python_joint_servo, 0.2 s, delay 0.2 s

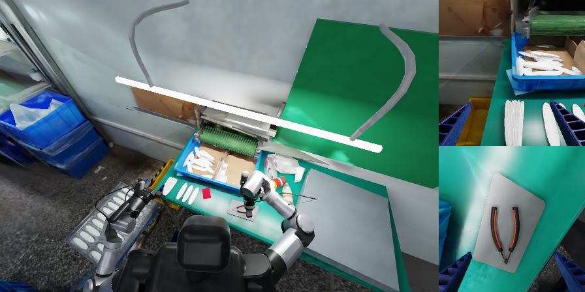R joints -63 -63 35 -109 -83 107 52, 353 -227 96, 0 -7 -100, -100 -8 1, 103. L joints 8 41 27 -135 59 48 92, 442 312 189, 93 -27 -26, -28 -96 2, 103. Camera -44 -63 1120, 64 1 -77, 3 -100 2
right.servo_j([-1.098, -1.092, 0.608, -1.907, -1.450, 1.873, 0.901])
right.gripper.move(0.103)
left.servo_j([0.148, 0.713, 0.474, -2.353, 1.025, 0.838, 1.610])
left.gripper.move(0.103)

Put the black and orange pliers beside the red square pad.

right.servo_j([-1.085, -1.070, 0.638, -1.861, -1.404, 1.838, 0.873])
right.gripper.move(0.080)
